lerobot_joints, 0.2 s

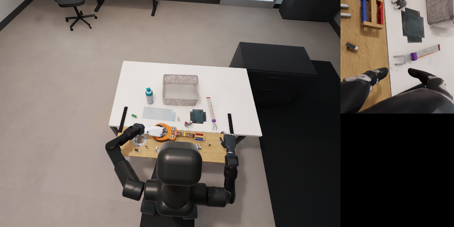R joints -7 -29 -19 -30 -54 2 35, 426 -321 175, 61 33 -72, 77 -6 63, 28, tips -16 94 167, -16 146 178, -33 104 137, -39 104 115, -53 104 115. L joints -57 45 -70 20 98 -19 51, 473 131 71, 48 -18 -86, -42 -91 -4, 18, tips 42 111 147, 41 158 145, 50 116 106, 63 116 91, 86 113 82. Camera -88 29 1286, 52 3 -86, 8 -100 2
{"right_j1.pos": -7.1, "right_j2.pos": -28.8, "right_j3.pos": -18.8, "right_j4.pos": -30.5, "right_j5.pos": -54.4, "right_j6.pos": 2.4, "right_j7.pos": 35.0, "right_grip.pos": 42, "right_thumb_x.pos": -16.5, "right_thumb_y.pos": 93.8, "right_thumb_z.pos": 167.3, "right_index_x.pos": -15.8, "right_index_y.pos": 145.6, "right_index_z.pos": 177.6, "right_middle_x.pos": -33.4, "right_middle_y.pos": 104.4, "right_middle_z.pos": 136.7, "right_ring_x.pos": -38.9, "right_ring_y.pos": 104.2, "right_ring_z.pos": 115.3, "right_little_x.pos": -53.5, "right_little_y.pos": 103.9, "right_little_z.pos": 114.7, "left_j1.pos": -57.1, "left_j2.pos": 45.1, "left_j3.pos": -70.4, "left_j4.pos": 19.5, "left_j5.pos": 97.8, "left_j6.pos": -19.4, "left_j7.pos": 51.4, "left_grip.pos": 30, "left_thumb_x.pos": 41.7, "left_thumb_y.pos": 110.6, "left_thumb_z.pos": 146.8, "left_index_x.pos": 40.9, "left_index_y.pos": 158.1, "left_index_z.pos": 144.7, "left_middle_x.pos": 49.9, "left_middle_y.pos": 116.3, "left_middle_z.pos": 106.3, "left_ring_x.pos": 62.6, "left_ring_y.pos": 115.7, "left_ring_z.pos": 91.1, "left_little_x.pos": 85.6, "left_little_y.pos": 113.3, "left_little_z.pos": 82.0}

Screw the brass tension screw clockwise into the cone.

{"right_j1.pos": -7.1, "right_j2.pos": -28.8, "right_j3.pos": -18.8, "right_j4.pos": -30.5, "right_j5.pos": -54.4, "right_j6.pos": 2.4, "right_j7.pos": 35.0, "right_grip.pos": 49, "right_thumb_x.pos": -16.5, "right_thumb_y.pos": 93.8, "right_thumb_z.pos": 167.3, "right_index_x.pos": -15.8, "right_index_y.pos": 145.2, "right_index_z.pos": 177.5, "right_middle_x.pos": -33.4, "right_middle_y.pos": 104.4, "right_middle_z.pos": 136.7, "right_ring_x.pos": -38.9, "right_ring_y.pos": 104.2, "right_ring_z.pos": 115.3, "right_little_x.pos": -53.5, "right_little_y.pos": 103.9, "right_little_z.pos": 114.7, "left_j1.pos": -61.3, "left_j2.pos": 41.7, "left_j3.pos": -74.0, "left_j4.pos": 30.5, "left_j5.pos": 103.3, "left_j6.pos": -18.5, "left_j7.pos": 66.7, "left_grip.pos": 0, "left_thumb_x.pos": 41.7, "left_thumb_y.pos": 110.1, "left_thumb_z.pos": 147.0, "left_index_x.pos": 41.0, "left_index_y.pos": 158.6, "left_index_z.pos": 144.8, "left_middle_x.pos": 49.9, "left_middle_y.pos": 116.3, "left_middle_z.pos": 106.3, "left_ring_x.pos": 62.6, "left_ring_y.pos": 115.7, "left_ring_z.pos": 91.1, "left_little_x.pos": 85.6, "left_little_y.pos": 113.3, "left_little_z.pos": 82.0}
